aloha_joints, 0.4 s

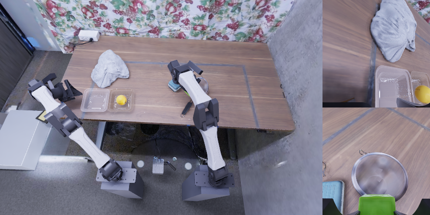R joints 24 139 134 -74 45 70, 487 -129 97, 40 -59 -70, -78 -62 7, 44. L joints 49 145 135 -66 51 25, 418 539 75, 68 -41 -61, 5 -80 59, 74. Camera -140 24 981, 49 1 -87, 4 -100 1
[0.851, 2.537, 2.347, -1.153, 0.897, 0.434, 1.00, 0.422, 2.425, 2.332, -1.298, 0.778, 1.221, 0.59]

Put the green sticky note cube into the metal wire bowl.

[0.856, 2.559, 2.389, -1.194, 0.920, 0.433, 1.00, 0.418, 2.417, 2.334, -1.296, 0.797, 1.220, 0.52]
